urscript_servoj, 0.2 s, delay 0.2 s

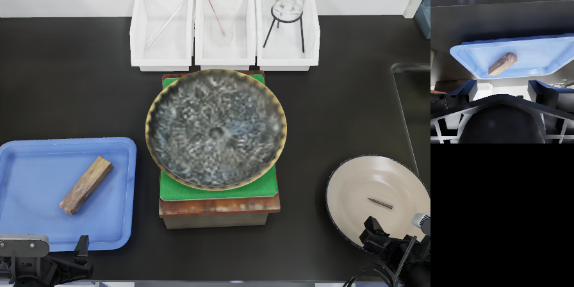R joints -3 39 -16 2 24 25, 210 -305 137, 75 -3 -66, 33 88 34, 66. L joints 3 31 -9 -4 20 8, 198 305 128, 80 3 -60, 1 100 6, 83. Camera -1 -1 869, 48 2 -88, 0 -100 -2
servoj([-0.0509, 0.6752, -0.2710, 0.0323, 0.4206, 0.4407]) # right
rq_move(56) # right
servoj([0.0563, 0.5421, -0.1569, -0.0660, 0.3572, 0.1406]) # left
rq_move(5) # left

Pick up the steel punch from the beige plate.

servoj([-0.1937, 1.1148, -0.5955, 0.1424, 0.6374, 0.7835]) # right
rq_move(110) # right
servoj([0.1438, 1.0284, -0.4527, -0.2947, 0.4480, 0.5425]) # left
rq_move(32) # left
